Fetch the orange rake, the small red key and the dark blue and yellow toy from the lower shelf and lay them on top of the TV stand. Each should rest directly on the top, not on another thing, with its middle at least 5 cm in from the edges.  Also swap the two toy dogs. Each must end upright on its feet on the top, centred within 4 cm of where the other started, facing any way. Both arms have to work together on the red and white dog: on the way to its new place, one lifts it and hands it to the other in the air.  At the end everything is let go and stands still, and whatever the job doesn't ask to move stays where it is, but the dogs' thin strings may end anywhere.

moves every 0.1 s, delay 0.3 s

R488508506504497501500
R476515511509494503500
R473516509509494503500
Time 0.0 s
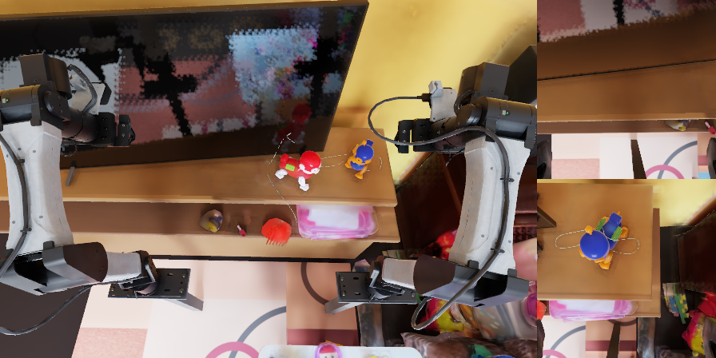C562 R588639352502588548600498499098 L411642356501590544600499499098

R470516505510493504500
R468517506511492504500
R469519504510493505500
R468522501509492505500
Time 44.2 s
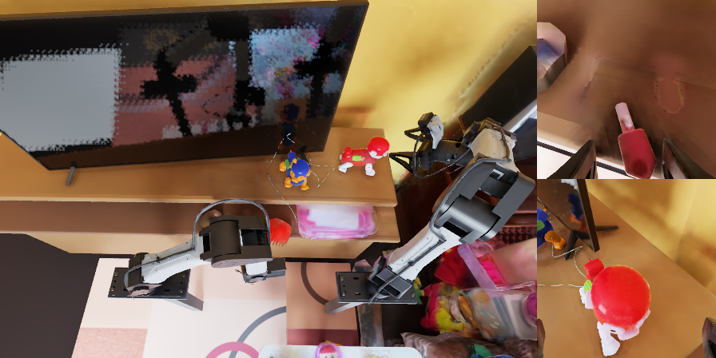C562 R596673373431548554562502578098 L480752333477554581596499528042

R499489502 L503508500496500500495
R499489502 L503508500496499500495
R499490501 L503508499495499500495
R499492501 L504508499495499499495
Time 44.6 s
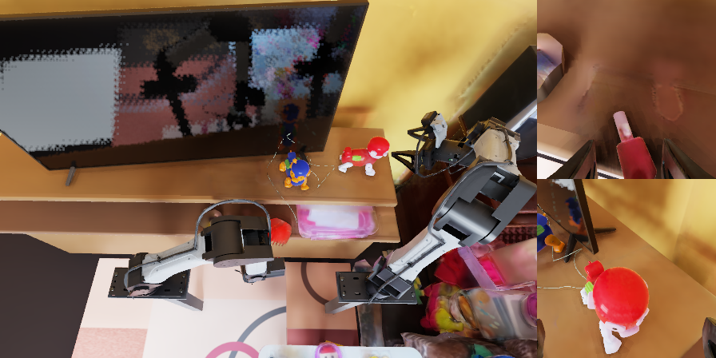C562 R596671373432548555564503577098 L479751334477550583596500526041

R499494501 L504507499496499499495
R499497500 L503507498496500499495
L502507498496500499495
L502507497496500499495
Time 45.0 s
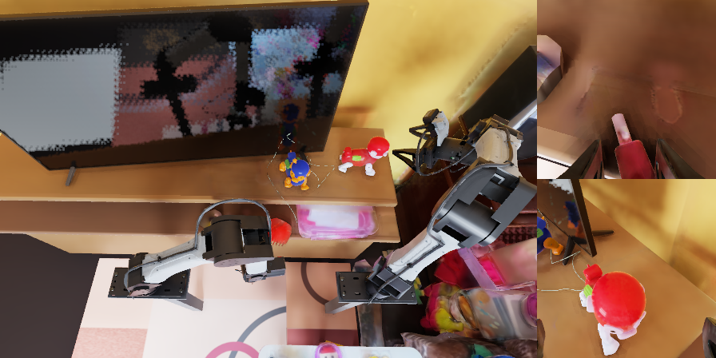C562 R596669373432548556565502576098 L480751335477550583596500527034

L501507497496500499495
L501507497496499499495
L501507497496499499495
L501507497496499499495
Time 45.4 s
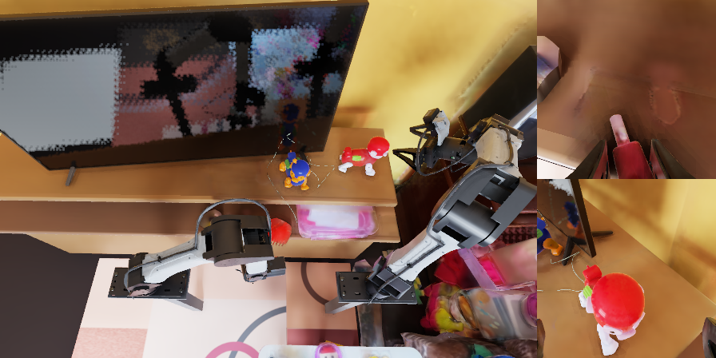C562 R596669373432548556565502576098 L480751335477550583596501526027

L502507497496499499495
L502507497495499499495
L502507497495499499495
L502507497496499499495
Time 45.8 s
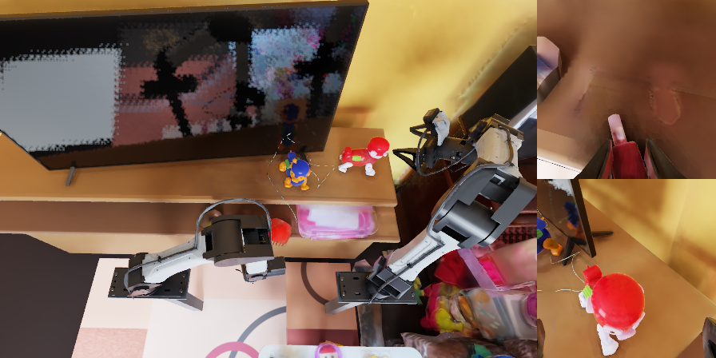C562 R596669373433548556565502576098 L480751335477550584596501526021

L502497495496499499508
L502488493496498499500
L503487493496498498500
L507481493498499495500
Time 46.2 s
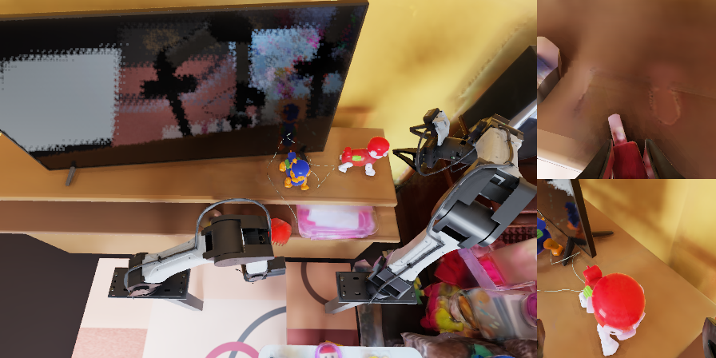C562 R596669373432548556565502576098 L480751335477550583596501526021

L509476495500500494500
L508472496502501495500
L508472497503501496500
L507474498504501497500
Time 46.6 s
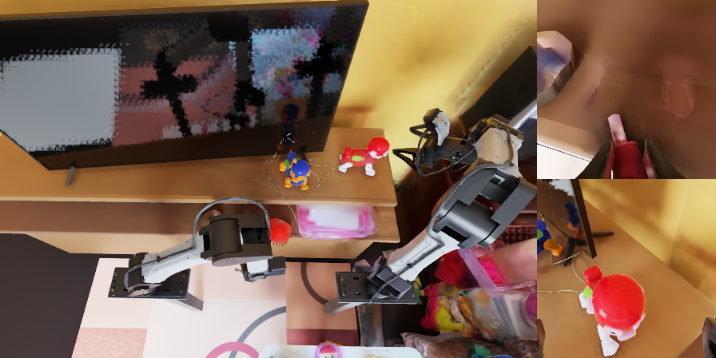C562 R596669373432548556565502576098 L478751333473555579596505529021

L506475499505502496500
L507474499505502496500
L507474499505502496500
L507475499505502496500
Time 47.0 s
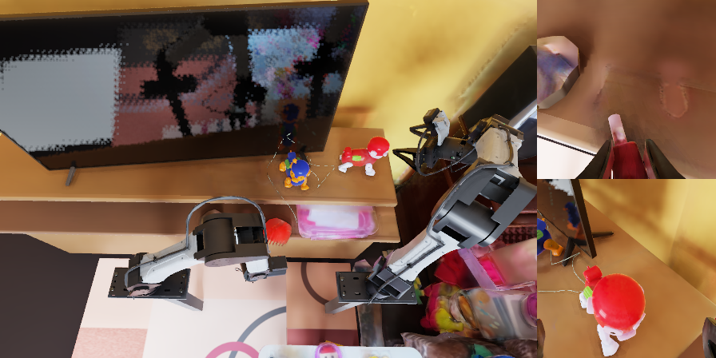C562 R596669373432548556565502576098 L478747332473556578595505529021

L506478500505502497500
L505481500505502498500
L505482501505501497500
L505482501505501497500
